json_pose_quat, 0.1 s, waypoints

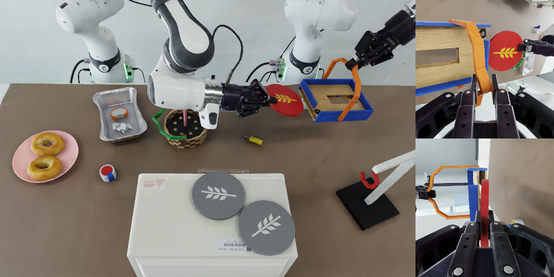R 437 172 221, -16 94 -29, 5 -28 -96, 11. L 395 380 318, 9 -60 -79, 19 -77 61, 21. Camera 1059 -40 887, -59 4 -80, 2 100 3
{"right": {"position": [0.437, 0.172, 0.221], "rotation": [0.595, -0.799, -0.069, 0.050], "gripper": 0.011}, "left": {"position": [0.395, 0.380, 0.318], "rotation": [0.322, 0.941, 0.103, 0.011], "gripper": 0.021}}

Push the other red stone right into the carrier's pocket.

{"right": {"position": [0.441, 0.193, 0.222], "rotation": [0.597, -0.798, -0.068, 0.046], "gripper": 0.000}, "left": {"rotation": [0.317, 0.943, 0.103, 0.007], "gripper": 0.000}}
